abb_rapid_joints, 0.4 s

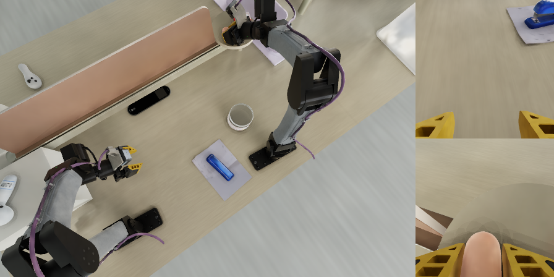R joints -16 104 77 -15 -34 -24, 493 -350 170, 74 37 -56, 42 -90 -4, 26. L joints 2 85 44 -52 57 93, 219 178 100, 0 -84 -54, -100 -1 1, 48. Camera 2 3 800, 22 -12 -97, -47 -88 1
T_ROB_R: MoveAbsJ [-15.6,104.0,76.7,-14.5,-33.9,-23.9], vmax, fine, tool0;
T_ROB_R: g_MoveTo 26.3;
T_ROB_L: MoveAbsJ [1.9,85.1,44.3,-52.1,57.5,92.9], vmax, fine, tool0;
T_ROB_L: g_MoveTo 47.8;

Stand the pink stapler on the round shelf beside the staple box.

T_ROB_R: MoveAbsJ [-15.1,104.5,76.8,-12.2,-32.4,-23.2], vmax, fine, tool0;
T_ROB_R: g_MoveTo 22.2;
T_ROB_L: g_MoveTo 48.0;
